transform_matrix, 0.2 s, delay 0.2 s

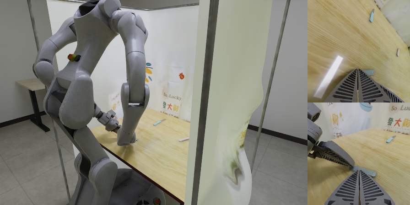R 143 11 32, 62 57 -53, 68 -74 0, 0. L 161 65 23, 56 -39 -73, 23 -77 59, 0. Camera -609 -835 702, 72 60 -34, 64 -77 0
right matrix: 0.393 0.675 0.624 0.143 0.355 -0.738 0.575 0.011 0.848 -0.005 -0.530 0.032; gripper: 0.000
left matrix: 0.797 0.233 0.558 0.161 0.500 -0.772 -0.391 0.065 0.340 0.591 -0.732 0.023; gripper: 0.000

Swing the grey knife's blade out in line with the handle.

right matrix: 0.394 0.674 0.625 0.155 0.355 -0.739 0.572 0.018 0.847 -0.003 -0.531 0.026
left matrix: 0.800 0.238 0.551 0.157 0.497 -0.778 -0.384 0.067 0.337 0.581 -0.741 0.019
